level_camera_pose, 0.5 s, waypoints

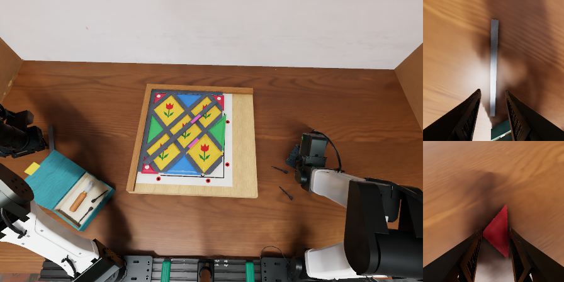R 329 736 298, 32 77 55, 87 0 -49, 43. L -530 672 294, -7 98 17, 94 0 35, 38. Camera 751, 1 90 43, 100 -2 0
R582684324532577555587500451043 L367668323493598517594500535038

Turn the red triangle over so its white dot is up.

R583684325537567565587500450055
